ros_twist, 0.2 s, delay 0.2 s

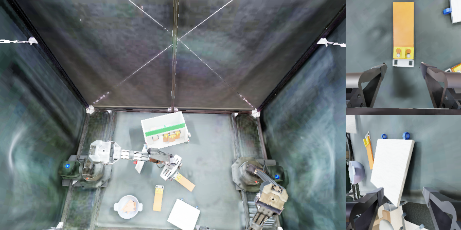R -294 -169 55, 36 70 -62, -20 -59 -78, 59. L -12 -23 42, -13 -21 -97, -82 58 -1, 60. Camera -238 6 1242, 46 0 -89, 2 -100 2

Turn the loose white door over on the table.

right_twist: {linear: {x: -0.004, y: 0.001, z: -0.003}, angular: {x: 0.01, y: 0.01, z: -0.01}}
right_gripper: {position: 0.061}
left_twist: {linear: {x: 0.000, y: 0.000, z: 0.000}, angular: {x: 0.00, y: 0.00, z: 0.00}}
left_gripper: {position: 0.061}
